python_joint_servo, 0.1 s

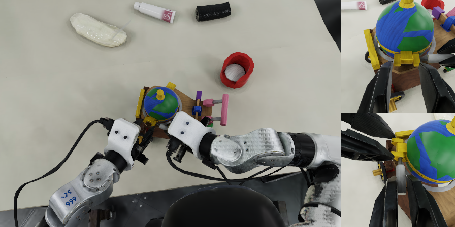R joints -72 -49 51 -36 97 47 -39, 269 30 150, 56 64 -53, 80 -58 14, 10. L joints -23 55 6 -45 -77 57 16, 284 80 155, 74 -56 -38, -60 -80 1, 28. Camera 94 49 686, 37 -5 -93, -13 -99 0
right.servo_j([-1.253, -0.860, 0.883, -0.636, 1.689, 0.815, -0.675])
right.gripper.move(0.010)
left.servo_j([-0.401, 0.968, 0.103, -0.790, -1.346, 0.989, 0.284])
left.gripper.move(0.028)

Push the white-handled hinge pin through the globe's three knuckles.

right.servo_j([-1.268, -0.831, 0.892, -0.605, 1.677, 0.816, -0.673])
right.gripper.move(0.000)
left.servo_j([-0.406, 0.967, 0.102, -0.792, -1.351, 0.995, 0.293])
left.gripper.move(0.000)
